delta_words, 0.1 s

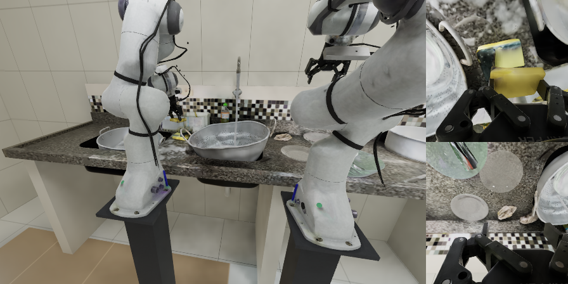R 460 55 813, 8 89 45, -98 -1 18, 88. L -248 310 1190, 18 97 17, -81 5 58, 69. Camera 628, 0 37 93, 100 0 0

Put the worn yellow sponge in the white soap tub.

R right 0 L left 6 up 1 away 12 tipnear 1 ccw 2 tipleft 1 close 1
